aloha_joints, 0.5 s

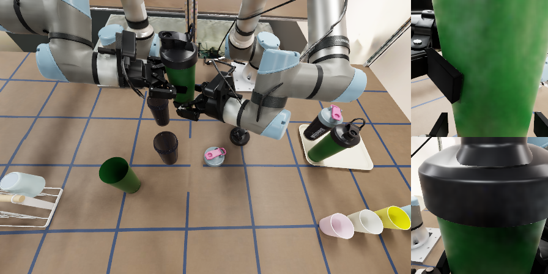R joints 87 -90 106 -67 -21 -132, 421 -15 351, -17 95 -26, 98 17 -1, 78. L joints -95 -112 -87 -130 34 152, 421 -24 290, -55 -79 -27, -82 57 1, 88. Camera 819 15 709, -50 7 -86, 2 100 6
[-1.666, -1.953, -1.516, -2.265, 0.596, 2.655, 1.00, 1.514, -1.564, 1.858, -1.168, -0.366, -2.300, 0.89]

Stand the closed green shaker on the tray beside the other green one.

[-1.668, -1.949, -1.516, -2.262, 0.596, 2.648, 0.54, 1.514, -1.564, 1.858, -1.168, -0.366, -2.300, 0.43]
